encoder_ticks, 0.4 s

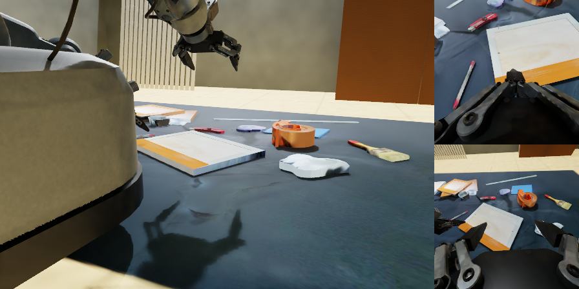R joints -115 73 29 123 12 -14 4, 298 -224 236, 80 9 -59, 11 -99 0, 101. L joints 75 -72 -4 -86 -1 21 11, 379 47 56, 55 -42 -72, -61 -79 0, 0. Camera -383 -567 265, 86 43 -26, 44 -90 0
744,2873,2378,3448,2188,1885,2090,101,2905,1229,2001,1072,2036,2287,2178,0

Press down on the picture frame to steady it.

802,2731,2442,3365,2229,1877,1944,101,2749,1249,2070,1149,2070,2349,2311,0
